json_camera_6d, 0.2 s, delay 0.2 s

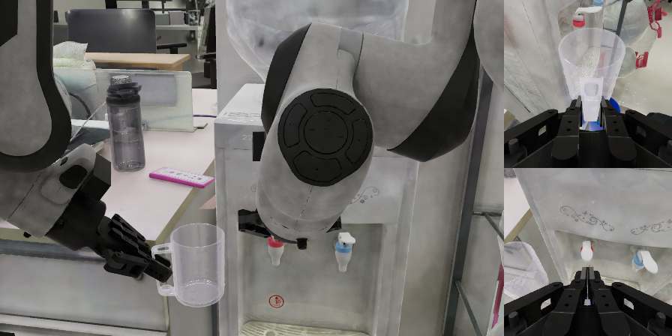R 43 85 682, -3 33 94, 100 -1 4, 1. L -134 138 726, 74 55 39, 24 33 -91, 17. Camera 399, 0 -94 -35
{"right": {"position": [0.043, 0.085, 0.682], "rotation": [-0.025, -0.943, 0.333, 0.999, -0.014, 0.037], "gripper": 0.001}, "left": {"position": [-0.134, 0.138, 0.726], "rotation": [0.626, -0.772, -0.109, 0.244, 0.326, -0.913], "gripper": 0.017}}

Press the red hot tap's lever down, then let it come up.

{"right": {"position": [0.043, 0.085, 0.682], "rotation": [-0.024, -0.943, 0.331, 0.999, -0.012, 0.037], "gripper": 0.000}, "left": {"position": [-0.081, 0.211, 0.741], "rotation": [0.620, -0.778, -0.102, 0.276, 0.337, -0.900], "gripper": 0.000}}
